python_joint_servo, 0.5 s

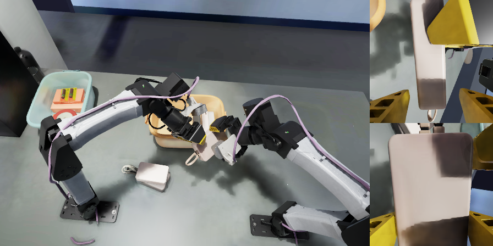R joints 38 67 62 -42 -22 -97, 214 -92 225, 26 68 -69, 47 53 70, 73. L joints -46 97 93 -59 42 -20, 188 -20 246, -25 -71 -66, -50 -49 71, 58. Camera -177 5 863, 57 2 -82, 8 -100 3
right.servo_j([0.670, 1.178, 1.079, -0.732, -0.384, -1.701])
right.gripper.move(0.073)
left.servo_j([-0.810, 1.690, 1.630, -1.030, 0.733, -0.352])
left.gripper.move(0.058)

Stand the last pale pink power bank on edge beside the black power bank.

right.servo_j([0.674, 1.177, 1.081, -0.731, -0.381, -1.701])
right.gripper.move(0.032)
left.servo_j([-0.818, 1.719, 1.615, -0.975, 0.728, -0.390])
left.gripper.move(0.000)
